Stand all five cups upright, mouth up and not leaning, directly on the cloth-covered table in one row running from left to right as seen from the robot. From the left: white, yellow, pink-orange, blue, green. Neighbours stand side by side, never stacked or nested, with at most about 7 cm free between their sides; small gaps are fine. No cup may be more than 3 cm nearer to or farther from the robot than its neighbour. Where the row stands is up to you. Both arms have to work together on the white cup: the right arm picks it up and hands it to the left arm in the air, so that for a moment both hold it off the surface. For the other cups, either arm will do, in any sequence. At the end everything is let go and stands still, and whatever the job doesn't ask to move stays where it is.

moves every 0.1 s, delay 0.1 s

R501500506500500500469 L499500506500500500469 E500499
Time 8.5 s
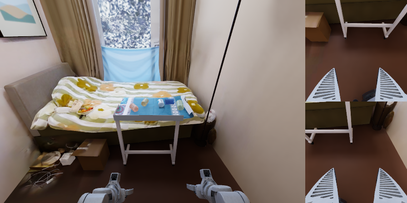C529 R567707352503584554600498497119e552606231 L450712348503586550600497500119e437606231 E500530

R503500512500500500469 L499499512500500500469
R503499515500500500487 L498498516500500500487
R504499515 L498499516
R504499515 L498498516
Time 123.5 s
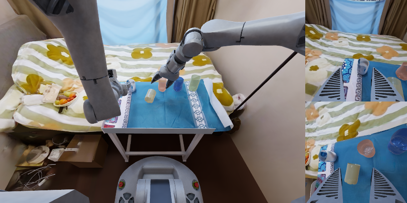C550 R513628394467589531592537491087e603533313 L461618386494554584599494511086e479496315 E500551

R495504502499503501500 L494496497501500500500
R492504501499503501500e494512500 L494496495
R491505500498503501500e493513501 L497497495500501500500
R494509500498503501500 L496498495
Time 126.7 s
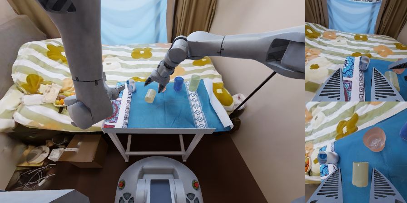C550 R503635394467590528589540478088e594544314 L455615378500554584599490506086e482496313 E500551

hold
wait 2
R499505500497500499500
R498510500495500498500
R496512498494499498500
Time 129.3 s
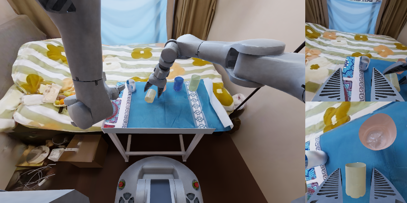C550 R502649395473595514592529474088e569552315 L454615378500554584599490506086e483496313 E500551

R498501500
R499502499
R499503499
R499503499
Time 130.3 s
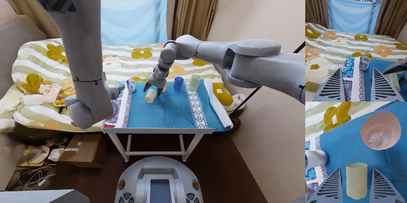C550 R501649395473595513592530474088e567552315 L454615378500554584599490506086e483496313 E500551

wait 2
R500500500500500500495
R500500500500500500495
R500500500500500500493
R501500500500500500493
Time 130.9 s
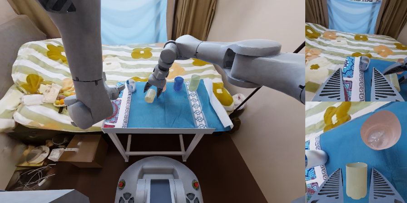C550 R502650395473595513592530474081e567552315 L454615378500554584599490506086e483496313 E500551

R500500500500500500493
R500500500500500500493
R500500500500500500493
R500500500500500500493
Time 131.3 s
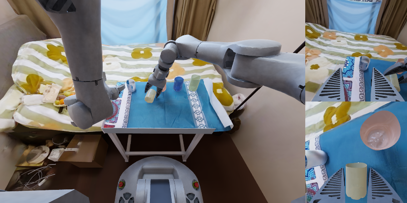C550 R502650395473595513592530474067e567552315 L454615378500554584599490506086e483496313 E500551

R500500500500500500493
R499500500500500500493
R499500500500500500493
R500500500500500500493
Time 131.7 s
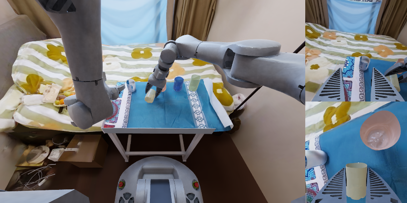C550 R502650395473595513592529474060e567552315 L454615378500554584599490506086e483496313 E500551

R500500500500500500495
R500500500500500500495
R500500500500500500507
hold
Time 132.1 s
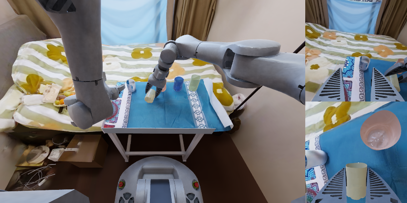C550 R502650395473595513592529474059e567552315 L454615378500554584599490506086e483496313 E500551

hold
hold
R500487501502499500500
R499474503505499500500
R499464510512498501500
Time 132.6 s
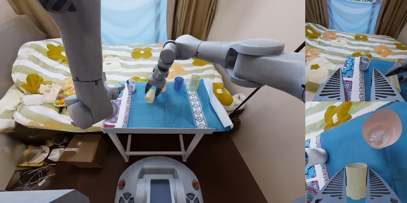C550 R501646394473595515593530476059e573551315 L454615378500554584599490506086e483496313 E500551

R498462514517497502500
R498466515518497502500
R498470515518497501500
R497474513519497500500
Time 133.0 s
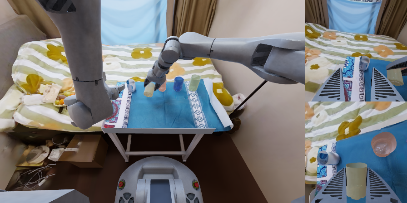C550 R500635398471590534593534488059e588549314 L454615378500554584599490506086e483496313 E500551

R497478512519497500500
R496483510518498500500e518497494
R496486509518498499500e513499495
R494481513519498499500
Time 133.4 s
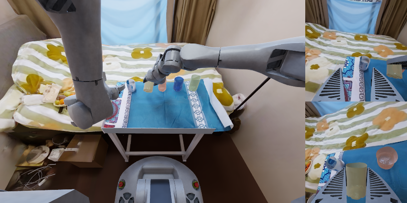C550 R499629402471578555594534502059e596549311 L454615378500554584599490506086e483496313 E500551

R495485512519498498500
R496491509518498497500
R495493508518499497500
R494495508518500497500
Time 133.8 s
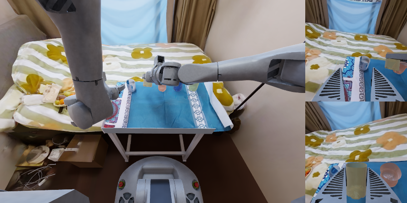C550 R497623409472558576595526515059e597553309 L454615378500554584599490506086e483496313 E500551

R493497507517500497500
R495500508517500497500
R495502509517501496500
R496507508517502496500
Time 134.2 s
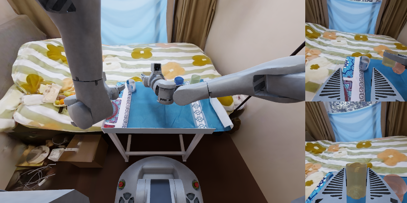C550 R495622412474541588596516521059e593560307 L454615378500554584599490506086e483496313 E500551

R495510507516501496500
R496510503510501498500
R497510502506501499500
R498510503507501498500
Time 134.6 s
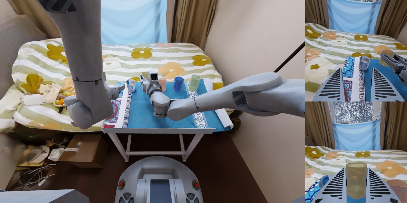C550 R494626415477523594597507522059e584570303 L454615378500554584599490506086e483496313 E500551

R498512503507501498500e481524483
R497511502506501499500e481524482
R500511500503502499500
R499507500
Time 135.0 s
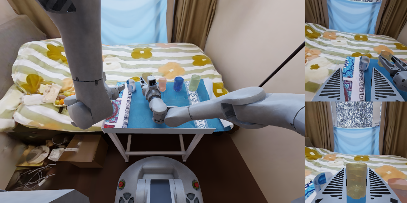C550 R494631416479516596598501521059e578577298 L454615378500554584599490506086e483496313 E500551

R499504502502501501500
R499505502
R499505501502500501500
R499503502
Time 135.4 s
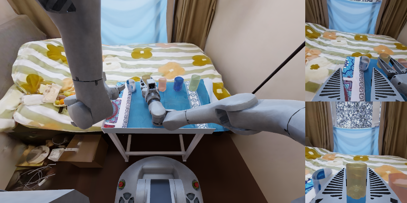C550 R493634416479515597598501521059e575580295 L454615378500554584599490506086e483496313 E500551

R499503502502501500500
R499501502e491509489
R499501501e493509490
R502507499
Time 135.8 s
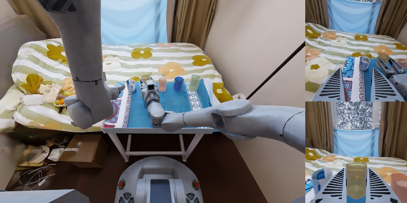C550 R492635417479512597598500521059e571583292 L454615378500554584599490506086e483496313 E500551

R502504501
R500501502
R500500501
R501500501
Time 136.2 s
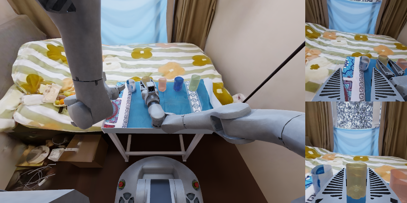C550 R493638416479513597598499521059e570585290 L454615378500554584599490506086e483496313 E500551

R501500502
R501499502
R500499502
R501500502e493505493
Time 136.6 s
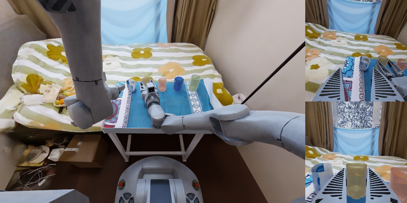C550 R493639416479513597598499521059e569586289 L454615378500554584599490506086e483496313 E500551

R501500502e493505493
R502506499
R502503501
R500500502
